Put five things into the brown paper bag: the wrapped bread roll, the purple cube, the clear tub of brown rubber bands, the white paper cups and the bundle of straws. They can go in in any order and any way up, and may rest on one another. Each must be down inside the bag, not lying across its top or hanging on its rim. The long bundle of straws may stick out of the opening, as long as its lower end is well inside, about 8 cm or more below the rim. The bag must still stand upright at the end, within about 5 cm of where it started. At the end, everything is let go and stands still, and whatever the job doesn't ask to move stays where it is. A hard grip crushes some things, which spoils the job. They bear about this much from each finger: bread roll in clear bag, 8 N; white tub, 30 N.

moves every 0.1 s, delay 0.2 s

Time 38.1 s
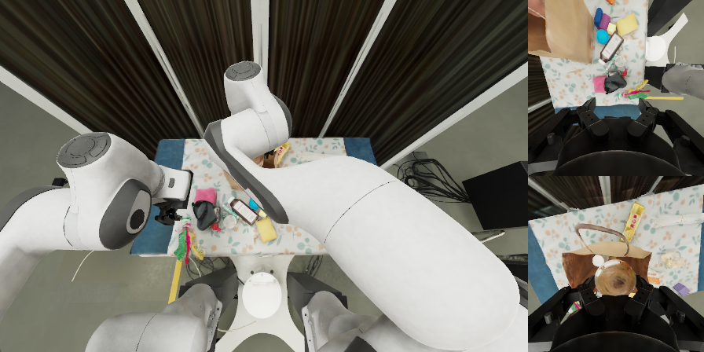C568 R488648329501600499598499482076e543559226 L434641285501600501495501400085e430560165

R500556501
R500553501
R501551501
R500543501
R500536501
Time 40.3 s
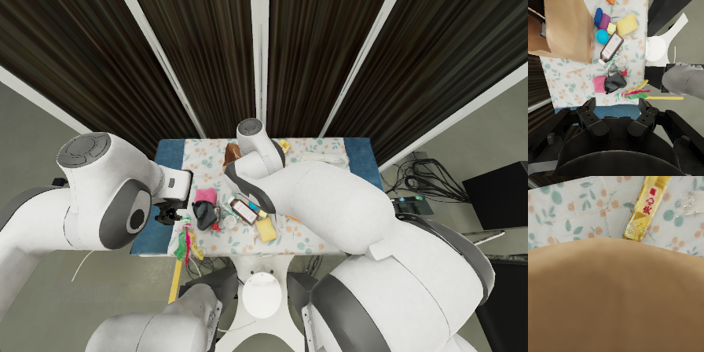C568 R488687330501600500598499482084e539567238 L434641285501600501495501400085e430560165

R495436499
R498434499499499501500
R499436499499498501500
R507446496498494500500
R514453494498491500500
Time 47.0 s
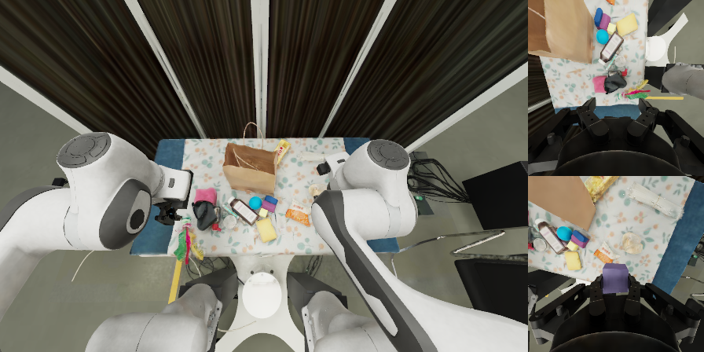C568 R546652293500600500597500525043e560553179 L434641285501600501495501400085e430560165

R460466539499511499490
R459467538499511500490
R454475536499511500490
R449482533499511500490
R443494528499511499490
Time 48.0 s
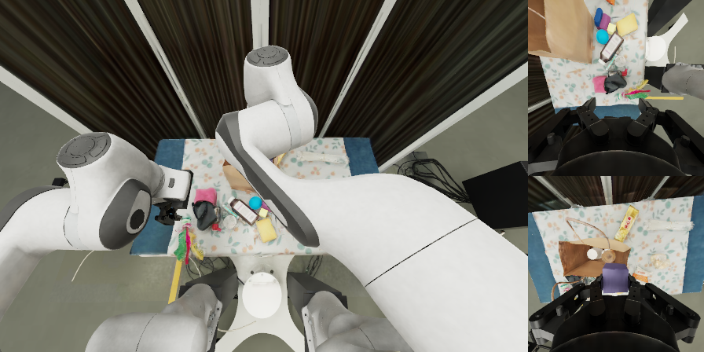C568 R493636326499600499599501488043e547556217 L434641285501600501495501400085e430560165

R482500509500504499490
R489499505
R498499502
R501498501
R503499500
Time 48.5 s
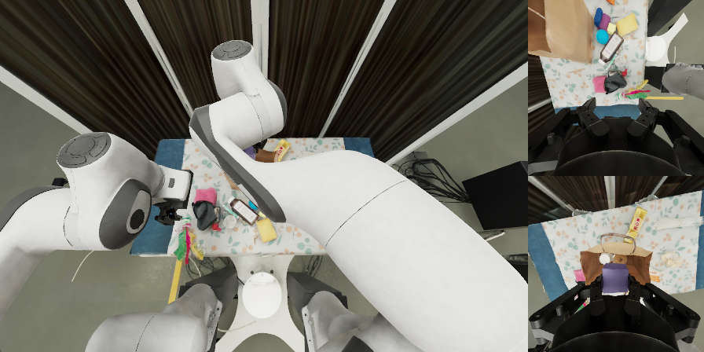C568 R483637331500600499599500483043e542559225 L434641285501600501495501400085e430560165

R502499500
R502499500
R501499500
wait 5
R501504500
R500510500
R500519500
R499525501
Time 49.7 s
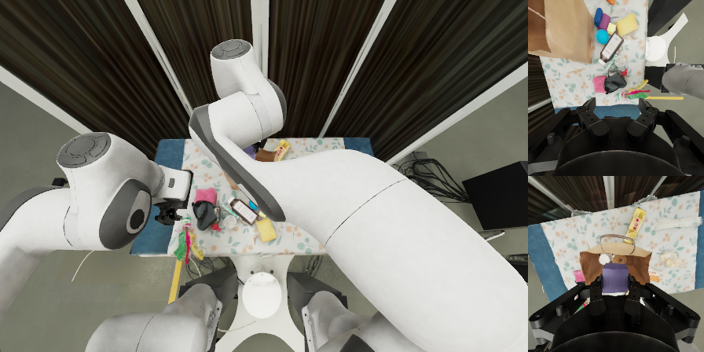C568 R483638331501600499598499483043e542560226 L434641285501600501495501400085e430560165

R500528501
R500528501
R500536500
R500543500
R500551501
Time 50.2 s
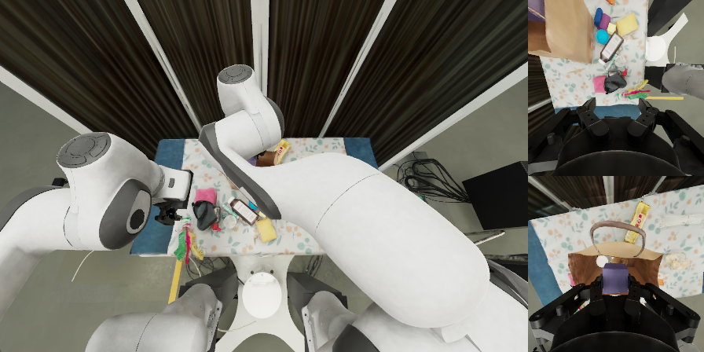C568 R483651331501600499598499483043e541561228 L434641285501600501495501400085e430560165

R499551502
R500549502
R500547501
R500538501
R500531501
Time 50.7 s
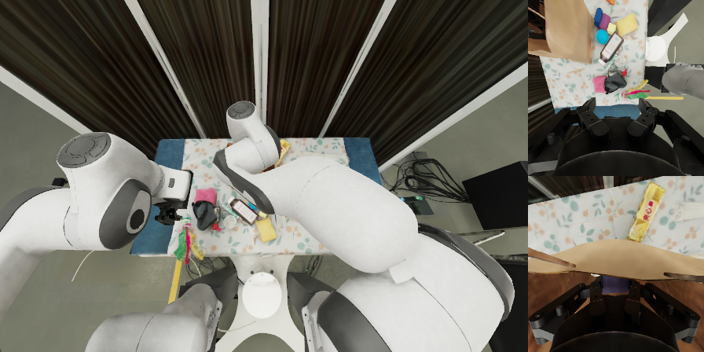C568 R483678330500600499598499483043e539565236 L434641285501600501495501400085e430560165

R500518501
R500512501
R500505501
R500502501
hold
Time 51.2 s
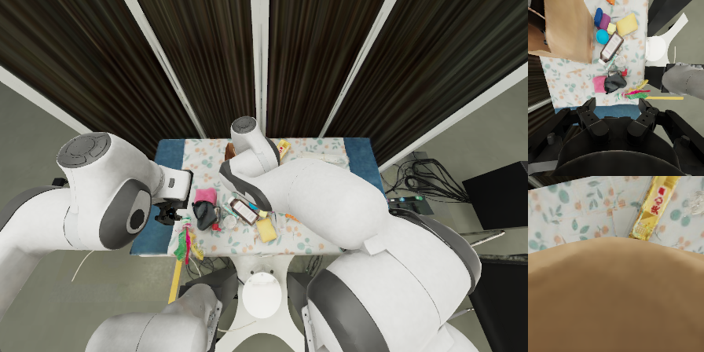C568 R483688330500600499598500483043e538569240 L434641285501600501495501400085e430560165

hold
R500501500500501500540
R500501500500501500540
R500500500500500500540
R500500500500500500534
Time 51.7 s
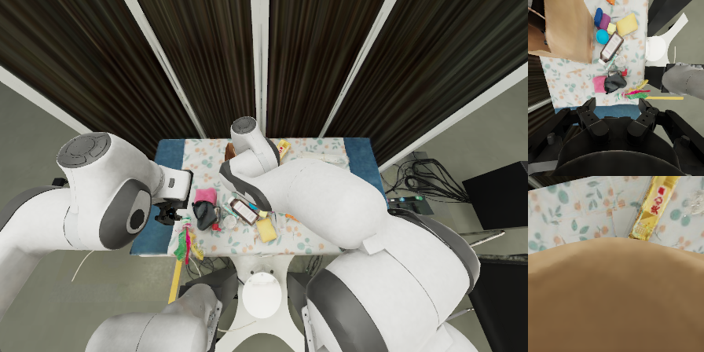C568 R483688331500600499598499482047e538569240 L434641285501600501495501400085e430560165

R500493500500500500526
R500487500500500500518
R501469499500500500510
R500456498
R500441498
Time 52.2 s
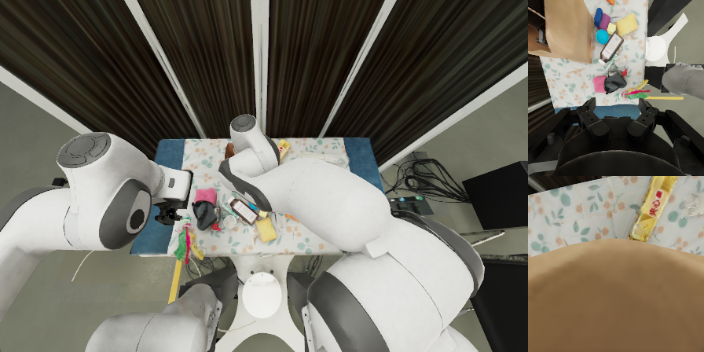C568 R483683331501600500598499482085e538567238 L434641285501600501495501400085e430560165

R500435498
R501434499499498500500
R501435499499497500500
R510448496499493500500
R520459494499490500500
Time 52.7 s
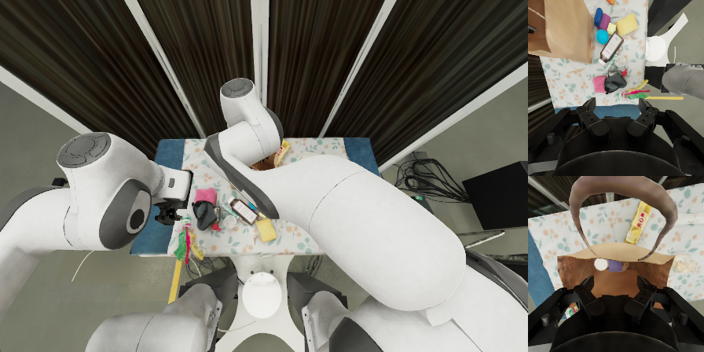C568 R483649331501600500599499484085e542560227 L434641285501600501495501400085e430560165

R541480490499490501500
R555492488499490501500
R565503485499489501500
R564504485500488501500
R560514485500488501500
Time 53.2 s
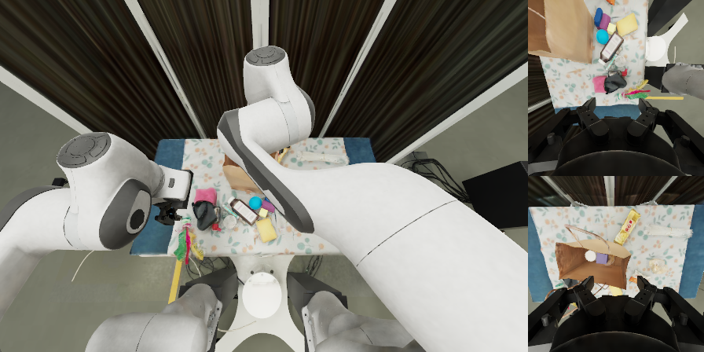C568 R506638327501600499600499503085e548555217 L434641285501600501495501400085e430560165

R559523486500489501500
R553539488500489501500
R547545489501488501500
R542550489501488501500
R541550489501489500500
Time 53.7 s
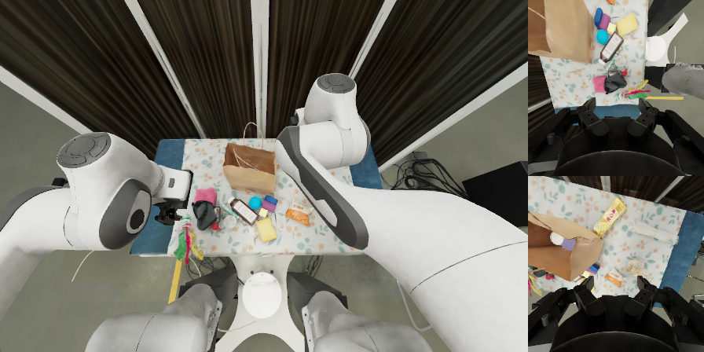C568 R535653320501600498597499524085e554553209 L434641285501600501495501400085e430560165

R542550491501490500500
R541551492501489500500
R537550493500490501500
R531548494500491501500
R517540497500492501500
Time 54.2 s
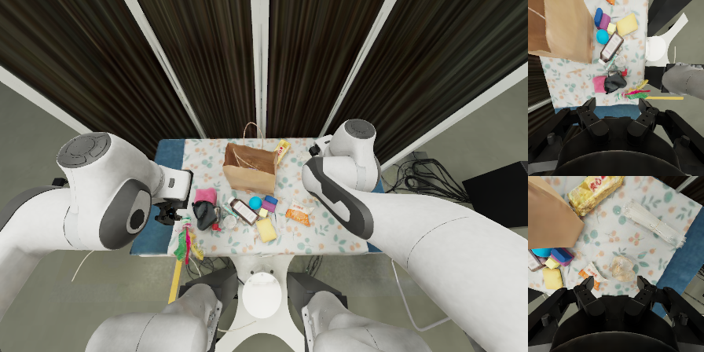C568 R555676315501600499591499541085e556554213 L434641285501600501495501400085e430560165

R509535498501493500500
R502522500501496500500
R501514500500498500500
R500504500
hold
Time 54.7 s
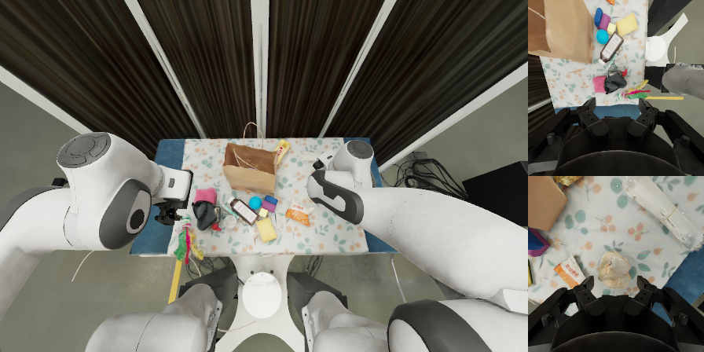C568 R562694313501600499586499551085e558557224 L434641285501600501495501400085e430560165

hold
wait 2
R500507500500501501500
R500514500500502501500
R499529500
R499538501501502500500
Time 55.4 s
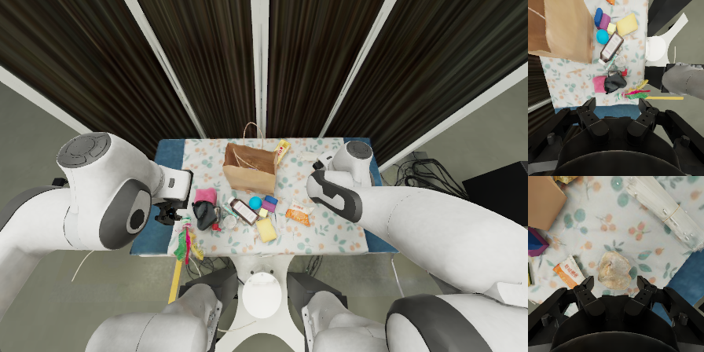C568 R562697313500600499586500550085e558559227 L434641285501600501495501400085e430560165

R499539501
R500536501
R500523502
R500515502
R500505502
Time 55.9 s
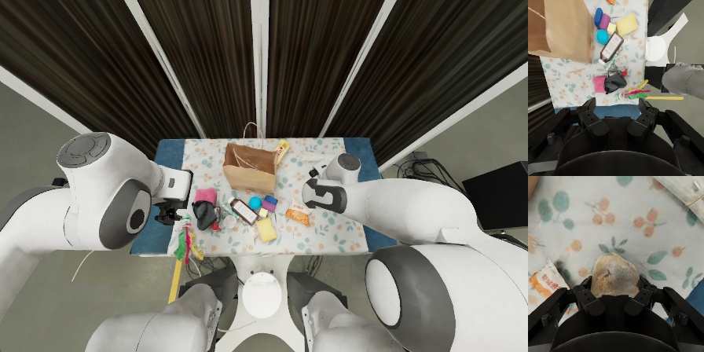C568 R562715313500600499587500549085e558565238 L434641285501600501495501400085e430560165

hold
hold
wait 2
R500501500500500500481
R500500500500500500481
R500500500500500500484
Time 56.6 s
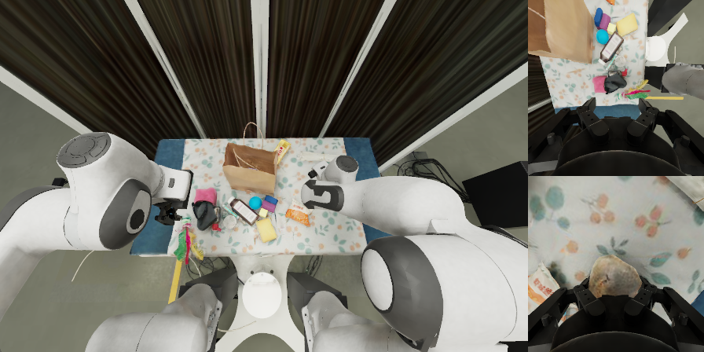C568 R562716313500600499587500549083e558566241 L434641285501600501495501400085e430560165

R500500500500500500493
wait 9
R500493500
R500487500
R500470500500502500500
R501458499500505499500
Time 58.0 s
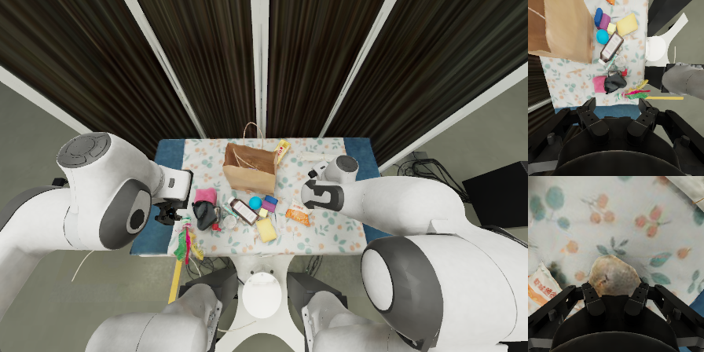C568 R562715313500600499587500549066e558565239 L434641285501600501495501400085e430560165

R501442498500508499500
R500433498499509499500
R493429500499510500500
R488430502499510500500
R475437505500510500500
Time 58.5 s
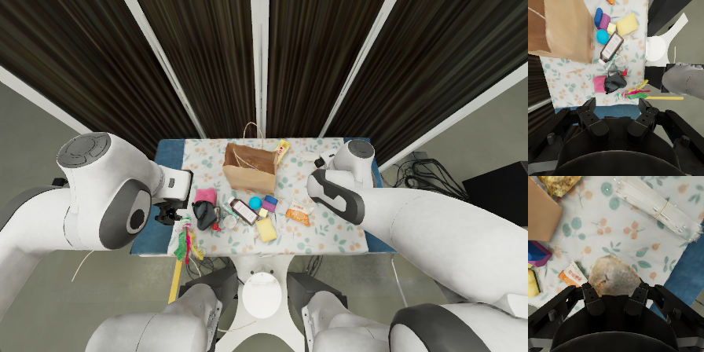C568 R561689314500600500593500538066e557556221 L434641285501600501495501400085e430560165

R467441506499511499500
R457446508499511499500
R454450510499510499500
R451453511500510499500
R450453511500510500500
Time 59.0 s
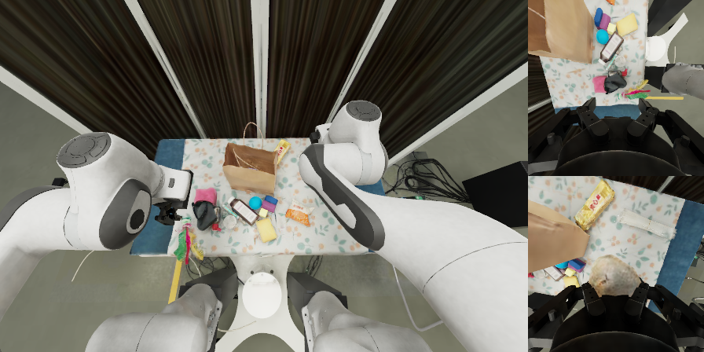C568 R545657318500600499598500519066e555553206 L434641285501600501495501400085e430560165

R445461512499510500500
R441471514499511500500
R435490516499511499500
R434499516500511499500
R438504514500510499500
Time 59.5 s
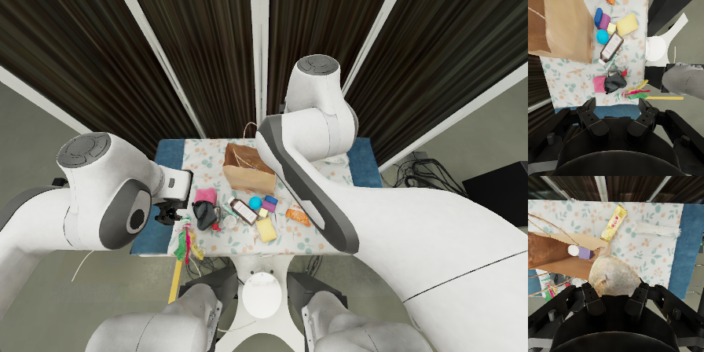C568 R515638324500600499600500501066e551554210 L434641285501600501495501400085e430560165

R442503514500509499500
R454502512500507499500
R463501510500506499500
R479500507500504499500
R487499504500503499500
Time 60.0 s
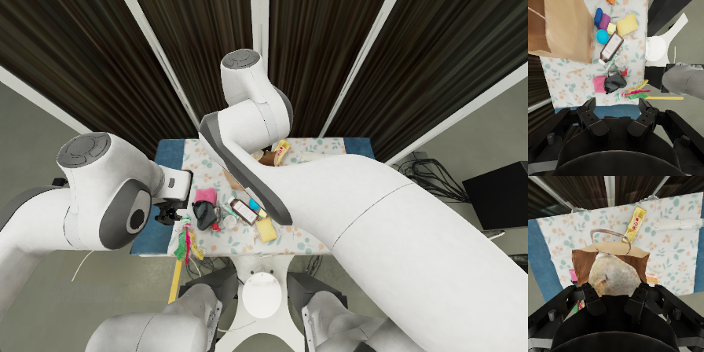C568 R483641330500600499599500484066e543559225 L434641285501600501495501400085e430560165

R495498502
R499498501
R501498500
hold
hold
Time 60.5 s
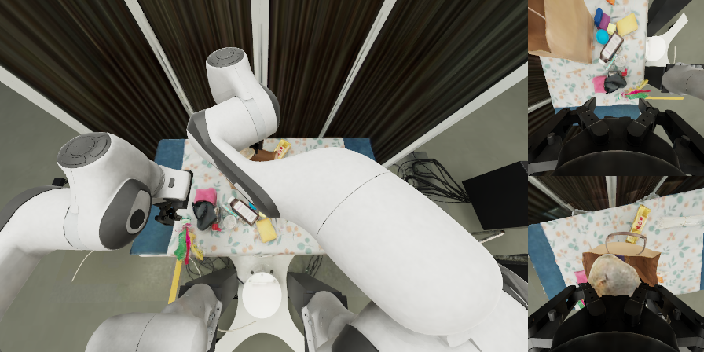C568 R480641331500600499598500482066e541561228 L434641285501600501495501400085e430560165

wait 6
R500505500
R498511500
R498521501
R498527502
R499531502
R499531501
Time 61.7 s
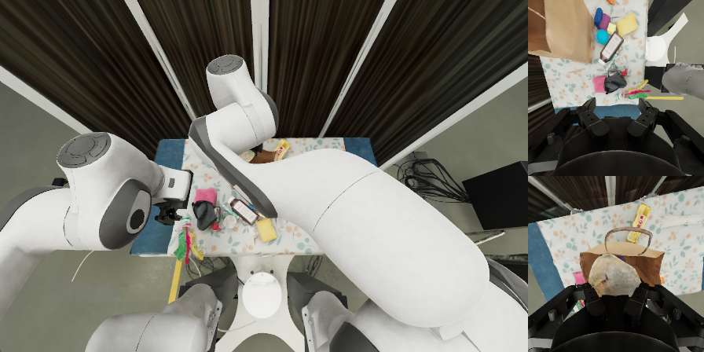C568 R480647331501600499598499482066e541561230 L434641285501600501495501400085e430560165

R499539501
R500548501
R500553501
R499552501
R499541502
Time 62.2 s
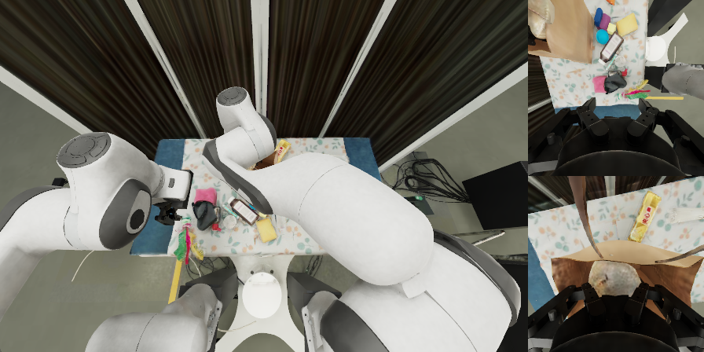C568 R480669331501600498598499482066e539565235 L434641285501600501495501400085e430560165

R499534502
R500522502
R500514501
R499505500
hold
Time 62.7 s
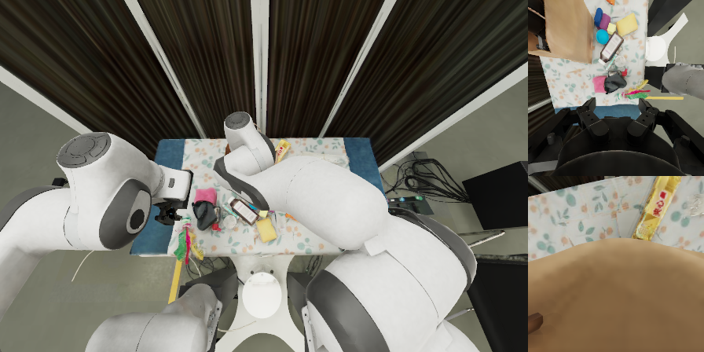C568 R480685331501600499598499482066e537569241 L434641285501600501495501400085e430560165

hold
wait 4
R500500501500500500513
R500500501500500500513
R500500500500500500510
hold
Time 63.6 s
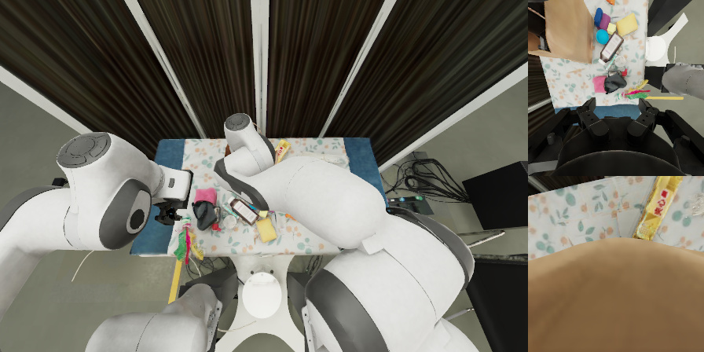C568 R479685331501600499598499482077e537569241 L434641285501600501495501400085e430560165

hold
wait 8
R500493500
R501486500
R504468499
R506455498
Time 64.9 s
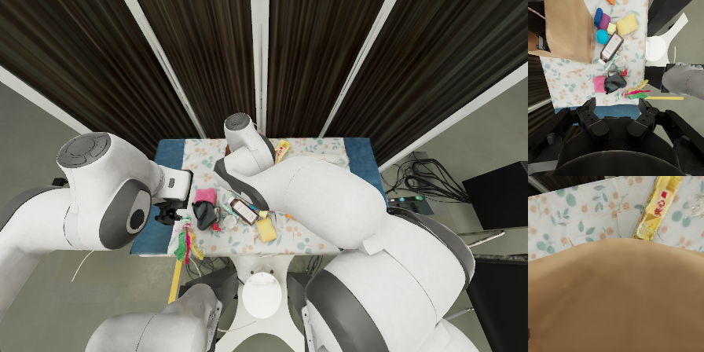C568 R479684331501600499598499482079e538568240 L434641285501600501495501400085e430560165

R506440498
R503435498
R502435498499495501500
R502437499499491501500
R517452499500486501500
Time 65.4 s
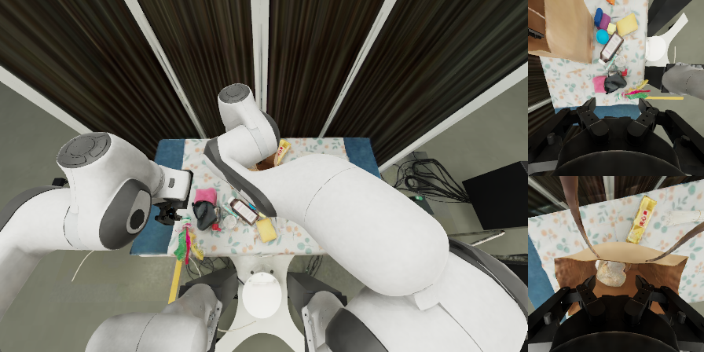C568 R481657331501600500599499483079e541562230 L434641285501600501495501400085e430560165

R530465499501482502500
R551487497501481502500
R562498497501480502500
R567505497502480502500
R565505498502480503500
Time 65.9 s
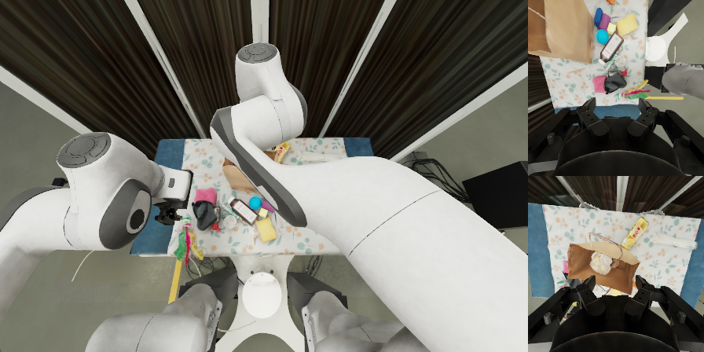C568 R497637331499600502599501512079e547557221 L434641285501600501495501400085e430560165

R564510502502480503500
R562516507502479503500
R558527515502479502500
R554533519502480502500
R551536523502480502500
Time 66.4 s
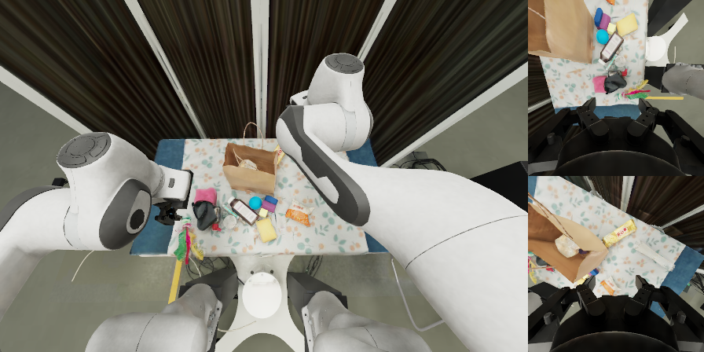C568 R532643332495600504587503548079e554554214 L434641285501600501495501400085e430560165

R552535523502480503500
R551533522501480503500
R551533523501480502500
R551535524502480502500
R551535524502480503500
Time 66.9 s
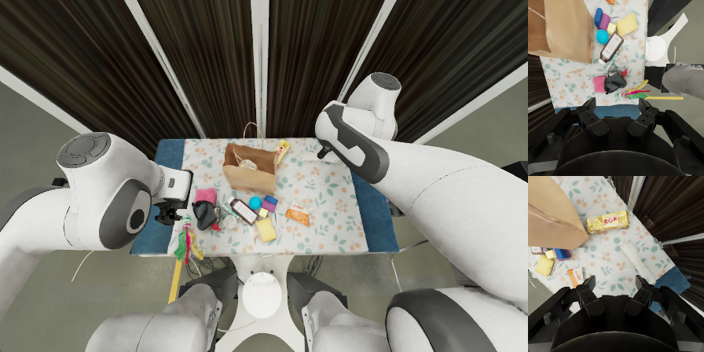C568 R560662342490599504563503577079e559559228 L434641285501600501495501400085e430560165

R552534523502480503500
R552533524502480502500
R545534521502481502500
R539535519501482503500
R524533513501485502500
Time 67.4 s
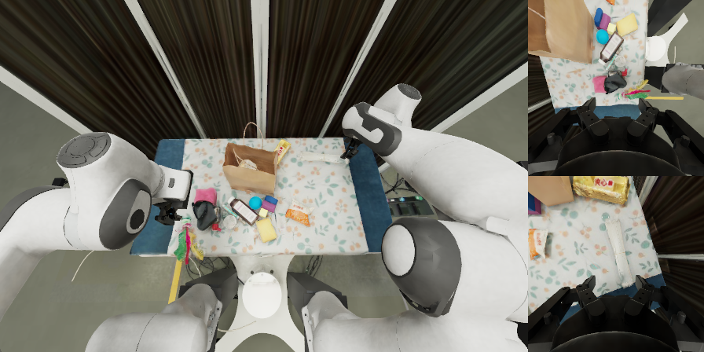C568 R590683354486599503528501596079e570573247 L434641285501600501495501400085e430560165

R513531508501488502500
R502521503501492501500
R500513502501495501500
R501503501
Re507501498
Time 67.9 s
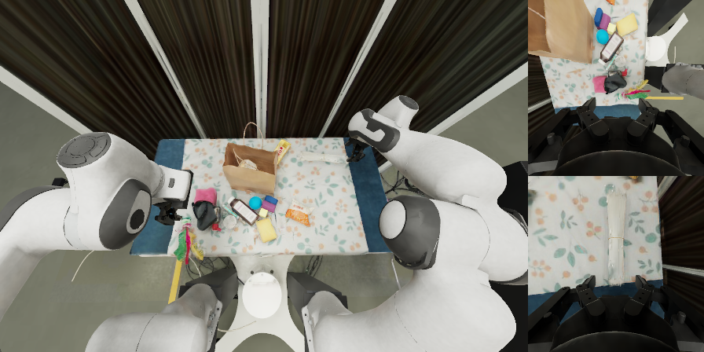C568 R597697357483599501509500600079e578583255 L434641285501600501495501400085e430560165

Re507501498
hold
hold
hold
hold
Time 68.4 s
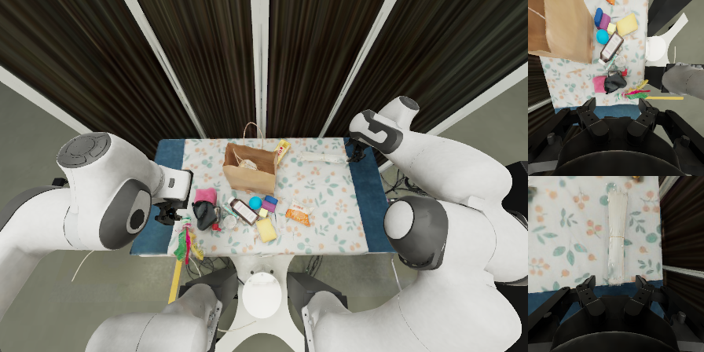C568 R597697357483599501508500600079e579583255 L434641285501600501495501400085e430560165

hold
hold
R500506501500500500489
R500511500500501500489
R500523500500501500492
R500530500
